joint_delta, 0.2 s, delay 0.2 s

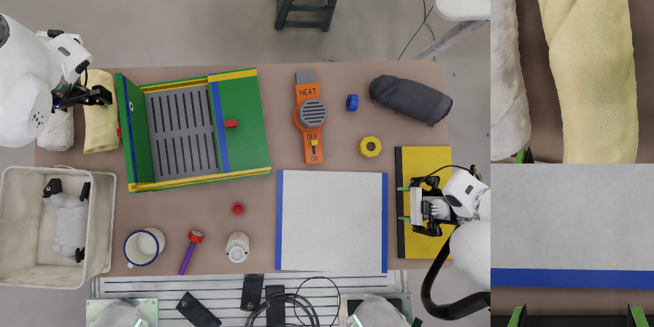R joints 6 -21 -17 -153 17 130 -108, 383 -412 61, 0 34 -94, 100 -1 0, 70. L joints 9 17 -16 -96 13 110 -16, 633 383 146, -2 15 -99, 9 -98 -15, 86. Camera 451 -5 845, 6 1 -100, -2 -100 -1

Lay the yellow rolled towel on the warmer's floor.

R506531495484522541474500 L497507508470502536481501
